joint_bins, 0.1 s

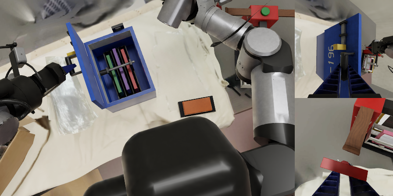R joints -75 -38 70 -57 -49 93 33, 484 -347 120, 6 -63 -78, -100 -9 -1, 19. L joints -23 64 -4 -124 83 65 34, 405 144 286, 46 -60 -66, 6 -72 69, 16. Camera 125 9 1110, 16 -5 -99, -30 -95 0

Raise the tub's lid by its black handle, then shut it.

131 121 128 121 128 128 128 0 110 124 114 124 115 136 110 0
